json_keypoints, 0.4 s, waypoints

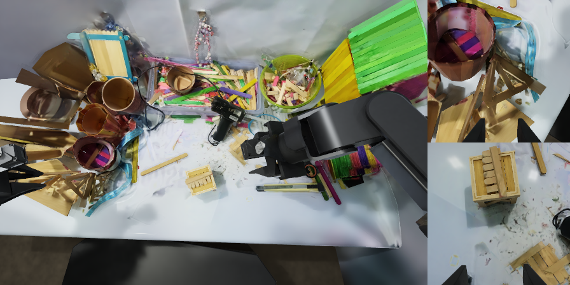R 408 -154 165, -20 53 -82, 94 35 -1, 36. L 305 245 193, 19 -29 -94, -84 -54 0, 22. Camera 314 -85 603, 27 3 -96, 15 -99 1
{"right": {"points": [432.6, -218.3, 263.3, 381.8, -164.0, 164.9, 434.8, -144.5, 164.6]}, "left": {"points": [282.1, 279.9, 306.1, 287.3, 234.1, 193.4, 322.2, 256.5, 193.5]}}

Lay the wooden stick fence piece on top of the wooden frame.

{"right": {"points": [431.1, -221.0, 261.8, 379.3, -166.6, 163.9, 433.7, -146.2, 163.6]}, "left": {"points": [282.2, 279.9, 306.0, 286.9, 234.1, 193.2, 322.3, 256.7, 193.3]}}
